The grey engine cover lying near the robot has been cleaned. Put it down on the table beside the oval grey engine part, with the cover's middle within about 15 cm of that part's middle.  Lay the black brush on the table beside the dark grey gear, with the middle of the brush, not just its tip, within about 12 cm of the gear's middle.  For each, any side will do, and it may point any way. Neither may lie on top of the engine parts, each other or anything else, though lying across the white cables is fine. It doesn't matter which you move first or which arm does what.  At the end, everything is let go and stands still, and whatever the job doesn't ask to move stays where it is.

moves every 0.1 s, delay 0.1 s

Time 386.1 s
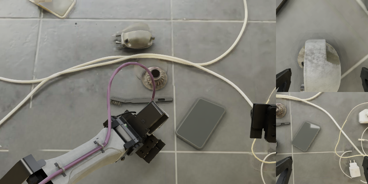C571 R576662292504588547600498495090 L507729291516597519574501433089

L495512496
L497507499
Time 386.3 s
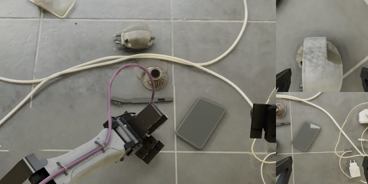C571 R576662292504588547600498495090 L506731290515597518574501433089

L499502501
hold
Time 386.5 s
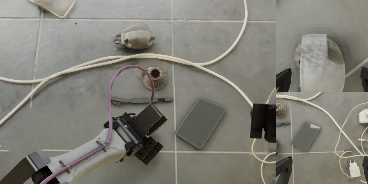C571 R576662292504588547600498495090 L505732290514597518574502433089

hold
hold
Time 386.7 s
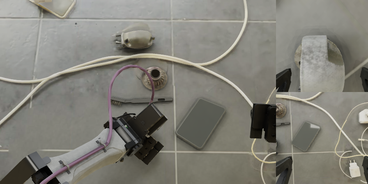C571 R576662292504588547600498495090 L506732290514597518574501433089

hold
L499500499500500500460
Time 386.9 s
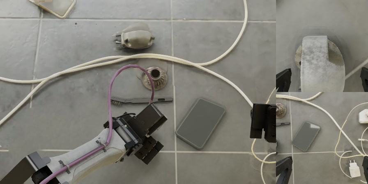C571 R576662292504588547600498495090 L506732290514597518574501433089

L499500499500501500460
L500500499500501500460
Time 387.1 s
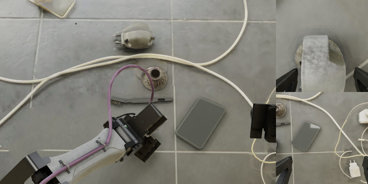C571 R576662292504588547600498495090 L505732290514597518574502433061

L501499500500501500460
L500499499500501500460
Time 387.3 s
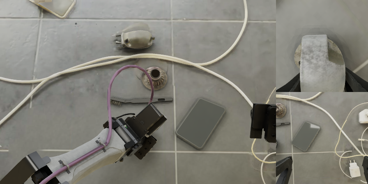C571 R576662292504588547600498495090 L505732290514597518574502433043

L500499499499501500460
L500499499499500500460
